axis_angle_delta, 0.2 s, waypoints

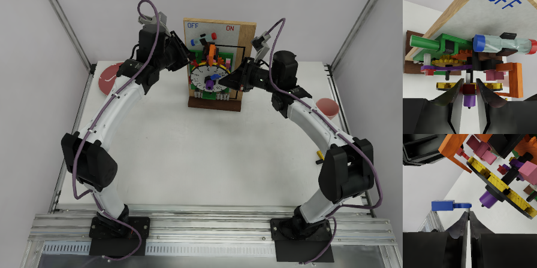R 401 -41 307, 48 87 -16, 59 -45 -67, 5. L 470 70 335, 82 -42 -39, -11 -78 61, 18. Camera -169 18 962, 49 2 -87, 1 -100 -1

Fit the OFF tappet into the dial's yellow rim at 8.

right position: 0.0 0.0 0.0; gripper: 0.0
left position: -0.2 -0.6 -0.7; rotation: -0.17 0.86 0.49 0.8; gripper: 0.0
